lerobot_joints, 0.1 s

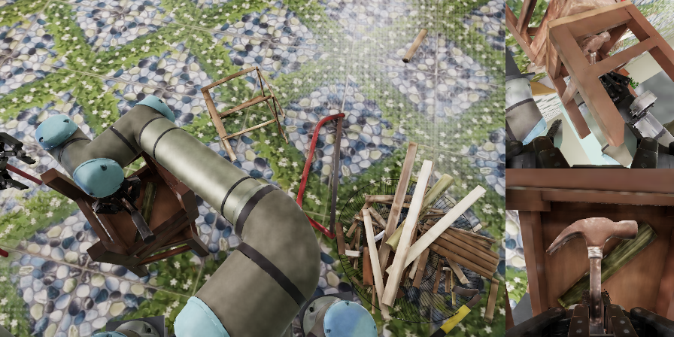R joints 131 -63 77 -89 -88 188, 353 234 348, -22 -15 -96, 56 -83 0, 14. L joints 115 -48 58 -25 -123 205, 438 462 448, -50 -84 -21, 66 -53 53, 68. Camera 62 -62 1187, 40 -5 -91, -12 -99 0
{"right_j1.pos": 131.4, "right_j2.pos": -62.5, "right_j3.pos": 76.7, "right_j4.pos": -89.0, "right_j5.pos": -87.9, "right_j6.pos": 188.0, "right_grip.pos": 16, "left_j1.pos": 115.0, "left_j2.pos": -48.0, "left_j3.pos": 58.2, "left_j4.pos": -25.0, "left_j5.pos": -122.9, "left_j6.pos": 205.3, "left_grip.pos": 78}

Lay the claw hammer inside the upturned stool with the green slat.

{"right_j1.pos": 131.6, "right_j2.pos": -62.1, "right_j3.pos": 77.4, "right_j4.pos": -90.0, "right_j5.pos": -87.8, "right_j6.pos": 188.1, "right_grip.pos": 5, "left_j1.pos": 115.0, "left_j2.pos": -48.0, "left_j3.pos": 58.2, "left_j4.pos": -25.0, "left_j5.pos": -122.9, "left_j6.pos": 205.3, "left_grip.pos": 78}
